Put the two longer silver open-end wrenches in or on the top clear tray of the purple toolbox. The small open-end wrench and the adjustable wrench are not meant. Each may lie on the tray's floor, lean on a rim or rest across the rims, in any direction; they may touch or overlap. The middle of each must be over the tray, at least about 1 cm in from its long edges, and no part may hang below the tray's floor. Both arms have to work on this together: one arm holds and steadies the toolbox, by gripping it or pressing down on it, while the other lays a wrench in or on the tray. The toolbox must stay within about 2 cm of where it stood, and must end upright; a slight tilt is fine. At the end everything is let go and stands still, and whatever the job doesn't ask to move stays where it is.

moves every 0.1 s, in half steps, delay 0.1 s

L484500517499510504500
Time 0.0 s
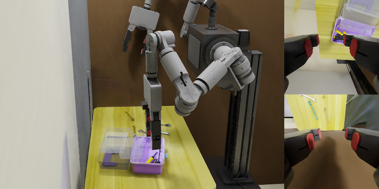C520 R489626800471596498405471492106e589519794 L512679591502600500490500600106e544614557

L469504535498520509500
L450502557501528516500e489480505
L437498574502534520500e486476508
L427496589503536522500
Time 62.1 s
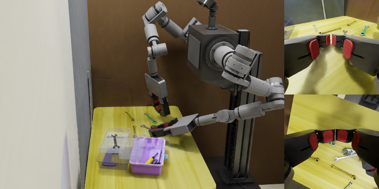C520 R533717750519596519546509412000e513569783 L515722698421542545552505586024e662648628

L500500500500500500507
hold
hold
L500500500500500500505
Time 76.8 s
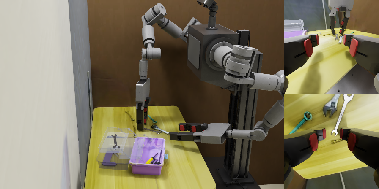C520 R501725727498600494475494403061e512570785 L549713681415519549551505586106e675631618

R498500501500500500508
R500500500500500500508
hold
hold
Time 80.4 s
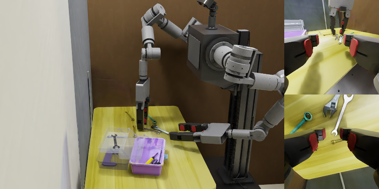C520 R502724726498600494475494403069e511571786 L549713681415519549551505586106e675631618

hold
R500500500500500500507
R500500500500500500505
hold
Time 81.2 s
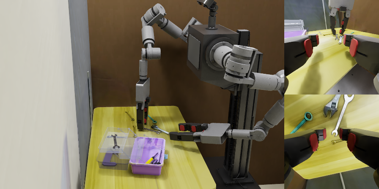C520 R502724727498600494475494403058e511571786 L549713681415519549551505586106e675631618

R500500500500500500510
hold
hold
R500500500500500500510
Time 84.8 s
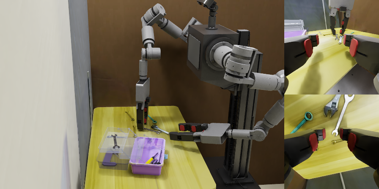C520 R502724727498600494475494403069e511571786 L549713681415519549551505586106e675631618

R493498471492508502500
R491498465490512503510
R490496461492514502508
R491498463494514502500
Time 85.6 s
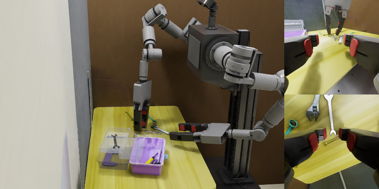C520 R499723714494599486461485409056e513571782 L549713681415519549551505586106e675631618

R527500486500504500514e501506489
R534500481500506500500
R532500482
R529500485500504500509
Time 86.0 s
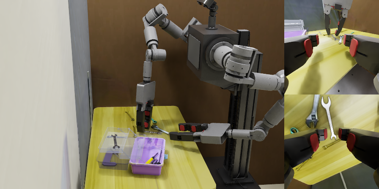C520 R504723711493599486457485411062e514571780 L549713681415519549551505586106e675631618

R517500493
Re496508501
R500500500500500500508e495510504
hold
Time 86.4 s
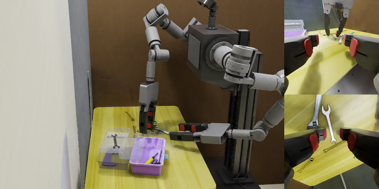C520 R508724709493599486457485411063e515571777 L549713681415519549551505586106e675631618

hold
R500500500500500500508
hold
hold
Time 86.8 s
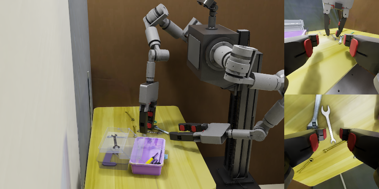C520 R508723709493599486456484411060e514571778 L549713681415519549551505586106e675631618

R500500500500500500506
R500500500500500500505
hold
R500500500500500500506
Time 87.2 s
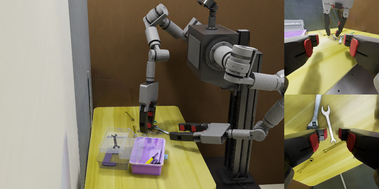C520 R507723709493599486456485411057e514571778 L549713681415519549551505586106e675631618

R500500500500500500509
hold
hold
R500500500500500500512
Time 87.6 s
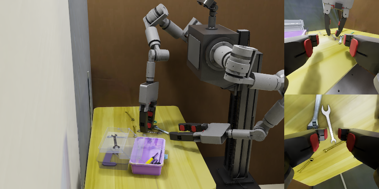C520 R507723709493599486456485411061e514571778 L549713681415519549551505586106e675631618

hold
hold
R500500500500500500507
R500500500500500500507
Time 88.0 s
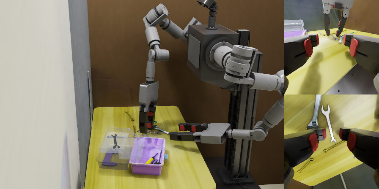C520 R507723709493599486456485411067e514571778 L549713681415519549551505586106e675631618

hold
R500500500500500500506
R502500499500500500508
hold
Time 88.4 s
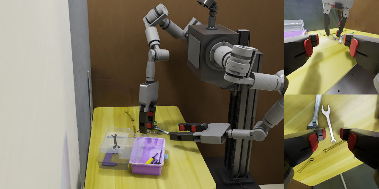C520 R508723709493599486456485411065e514571778 L549713681415519549551505586106e675631618

hold
R500500500500500500512
hold
hold
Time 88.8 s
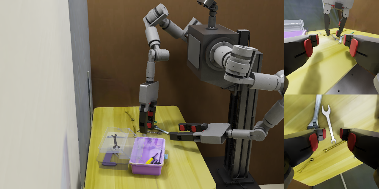C520 R508723709493599486456485411059e514571778 L549713681415519549551505586106e675631618

R500500500500500500507
hold
hold
R500502500500500500509
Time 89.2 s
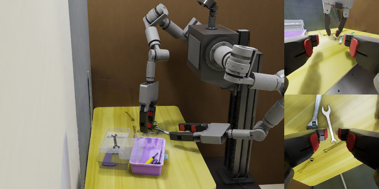C520 R508723709493599486456485411058e514571778 L549713681415519549551505586106e675631618

R500500500500500500508
hold
R500500500500500500505
R500500500500500500510
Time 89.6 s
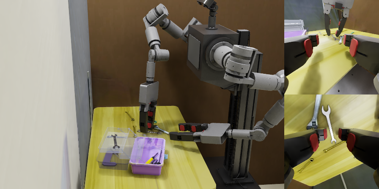C520 R508723709493599486456485412063e514571778 L549713681415519549551505586106e675631618

hold
hold
R500500500500500500512
hold
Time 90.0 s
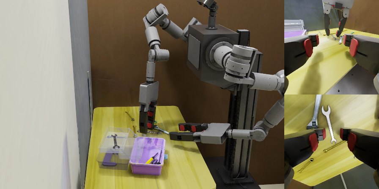C520 R508723709493599486456485412070e514571778 L549713681415519549551505586106e675631618

hold
R500500500500500500509
R500500500500500500508
hold
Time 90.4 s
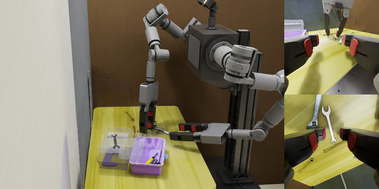C520 R508723709493599486456485411064e514571778 L549713681415519549551505586106e675631618

R500500500500500500505
R500500500500500500510
hold
hold
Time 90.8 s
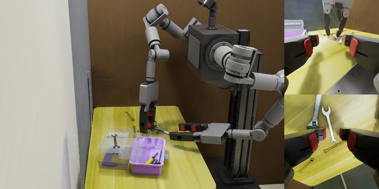C520 R508723709493599486456485411058e514571778 L549713681415519549551505586106e675631618

R500500500500500500510
hold
hold
R500500500500500500510
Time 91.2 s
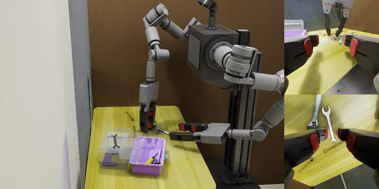C520 R508723709493599486456485411057e514571778 L549713681415519549551505586106e675631618

R498500501500500500509
hold
R500500500500500500505
R500500500500500500508
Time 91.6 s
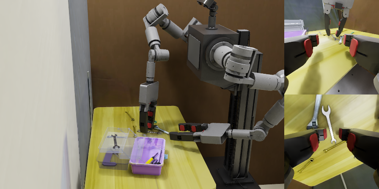C520 R508723709493599486456485412065e514571778 L549713681415519549551505586106e675631618

hold
hold
R500500500500500500512
hold
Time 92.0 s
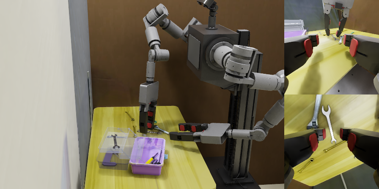C520 R508723709493599486456485412068e514571778 L549713681415519549551505586106e675631618

hold
R500500500500500500508
R500500500500500500505
hold
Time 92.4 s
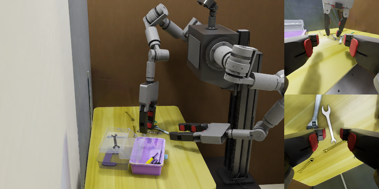C520 R508723709493599486456485412062e514571778 L549713681415519549551505586106e675631618

R500500500500500500508
R500500500500500500510
hold
hold
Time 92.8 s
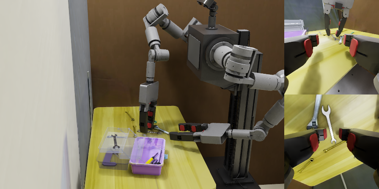C520 R508723709493599486456485412056e514571778 L549713681415519549551505586106e675631618

R500500500500500500513
hold
hold
R500500500500500500510
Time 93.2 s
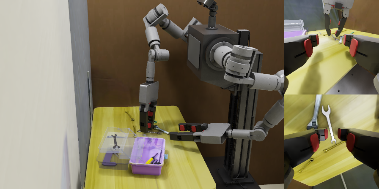C520 R508723709493599486456485412059e514571778 L549713681415519549551505586106e675631618

R500500500500500500506
hold
R501502502502500499506
R500502500500500500510
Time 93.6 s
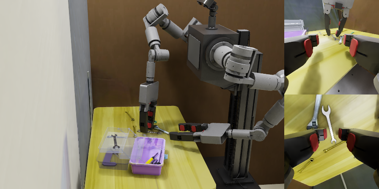C520 R508723709493599486456485411064e514571778 L549713681415519549551505586106e675631618

R509498487
R514498479
R517500472500500500507
R514500471
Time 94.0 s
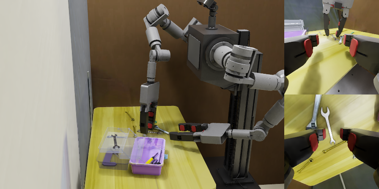C520 R509723707493599487456485411068e515571775 L549713681415519549551505586106e675631618

R510498464498502501500
R504500459496506501508
R497500455497506503500e495536489
R496498453497504503500
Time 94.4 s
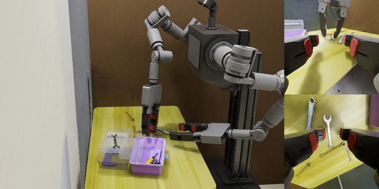C520 R511723698492599485454483413063e516574771 L549713681415519549551505586106e675631618

R495500456496504501507
R500500500500500500514
R500500500500500500500
R496500507502500501511
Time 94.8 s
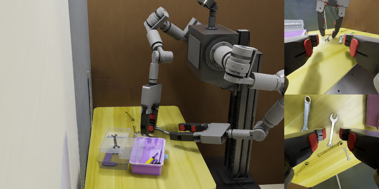C520 R509723697491598485454482413056e515577772 L549713681415519549551505586106e675631618

R499500511500500500519
hold
hold
R500502500500500500512
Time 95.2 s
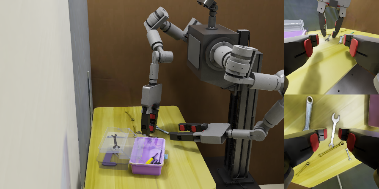C520 R510723698491598485454483413065e515576772 L549713681415519549551505586106e675631618

hold
hold
R499500498500500500508
R500500500500500500507
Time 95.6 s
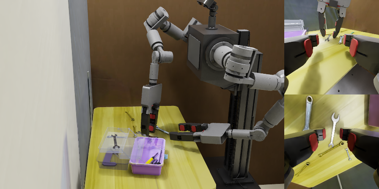C520 R510723698491598485454483413072e515576772 L549713681415519549551505586106e675631618

hold
hold
R500500500500500500514
hold
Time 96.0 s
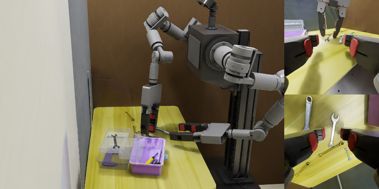C520 R510723698491598485454483413074e515576772 L549713681415519549551505586106e675631618

hold
R500500500500500500509
R500500500500500500508
hold
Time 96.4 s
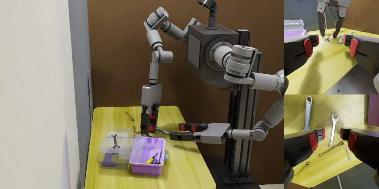C520 R510723698491598485454483413070e515576772 L549713681415519549551505586106e675631618

hold
R500500500500500500513
hold
hold
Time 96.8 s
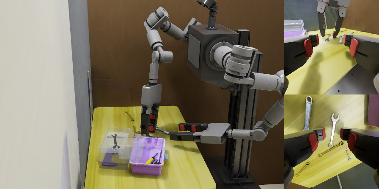C520 R510723698491598485454482413064e515576772 L549713681415519549551505586106e675631618

R500500500500500500510
R500500500500500500508
hold
R500500500500500500506
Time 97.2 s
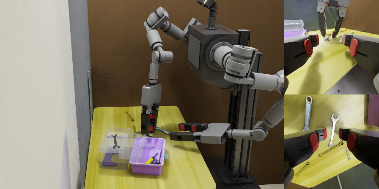C520 R510723698491598485454482413061e515576772 L549713681415519549551505586106e675631618

R500500500500500500511
hold
hold
R500500500500500500508
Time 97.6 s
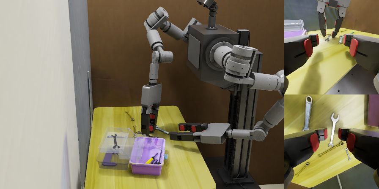C520 R510723698491598485454482413064e515576772 L549713681415519549551505586106e675631618

hold
hold
R500500500500500500507
R500500500500500500509
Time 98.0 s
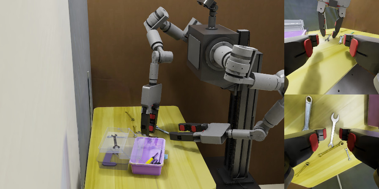C520 R510723698491598485454482413069e515576772 L549713681415519549551505586106e675631618

hold
R500500500500500500505
R500500500500500500514
hold
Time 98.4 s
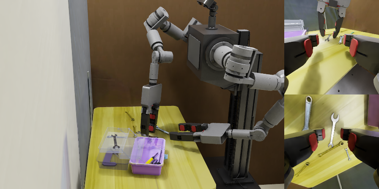C520 R510723698491598485454482413074e515576772 L549713681415519549551505586106e675631618

hold
R500500500500500500510
R500500500500500500507
hold
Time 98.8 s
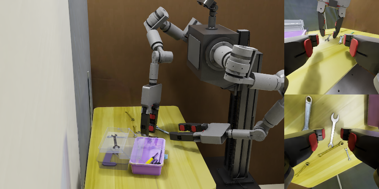C520 R510723698491598485454482413068e515576772 L549713681415519549551505586106e675631618

R500500500500500500506
R499500498500500500513
hold
hold
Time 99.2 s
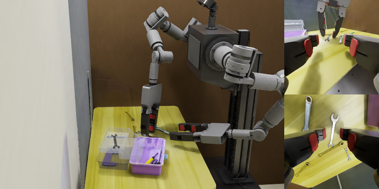C520 R510723698491598485454482413061e515576772 L549713681415519549551505586106e675631618

R500500500500500500508
hold
hold
R500500500500500500509
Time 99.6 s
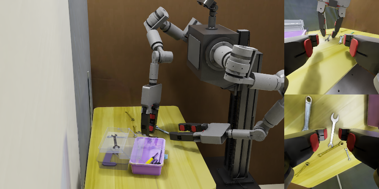C520 R510723698491598485454482413062e515576772 L549713681415519549551505586106e675631618

R500500500500500500509
hold
hold
R500500500500500500513
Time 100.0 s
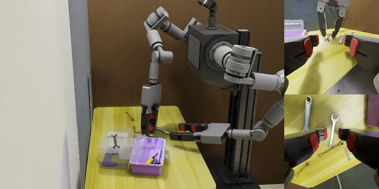C520 R510723698491598485454482413066e515576772 L549713681415519549551505586106e675631618

hold
hold
R500500500500500500510
R500500500500500500509
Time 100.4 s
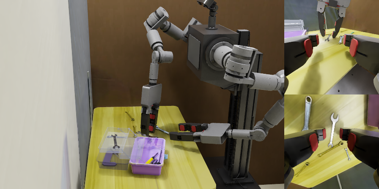C520 R510723698491598485454482413071e515576772 L549713681415519549551505586106e675631618

hold
hold
R500500500500500500513
hold
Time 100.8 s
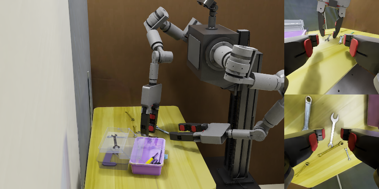C520 R510723698491598485454482413074e515576772 L549713681415519549551505586106e675631618

R500476500
R501452502500500500512
R511446522503486495460
R519446542504472493460
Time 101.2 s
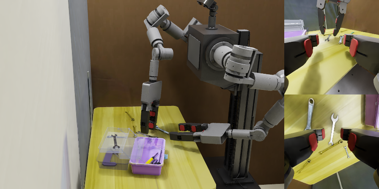C520 R510717699492599485456483412043e515573774 L549713681415519549551505586106e675631618

R529474562505462488491e492470548 Le502504480
R535502575506454486467e490486543 Le501504477
R538512578508452485500
R539512580510450486500
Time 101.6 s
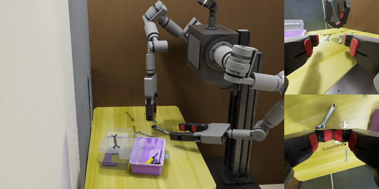C520 R516712712504599489484490402001e513569784 L550713681415519549551505586106e675632616

R539512580512450486500e497502505 L478504511
R539512580513452488500e505492490 L457506517
R538512576514454490500 L428508526501500504500e472556490
R537512572514454492500 L410512536504502505500e457574490
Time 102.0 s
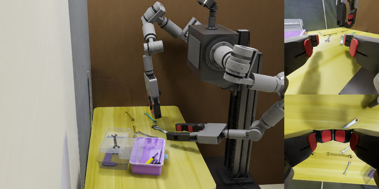C520 R524715730515599502520498402000e512570786 L543714683415518549551505586106e672636617

R532510565513460494500e510496478 L403514538
R528508556511466495500e513488475 L401514540501502504500
R520506540507476496500 L413512537502502506500e440568502
R513504528506484498500 L424510531e444558496
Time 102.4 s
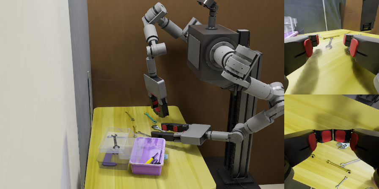C520 R531717742518597515547505412000e513571782 L522717691415514550551506586106e662650618

R507502515504492499500 L444506523502502501500
R501502504 L463506515
L482504510
Re505490496 L497502505
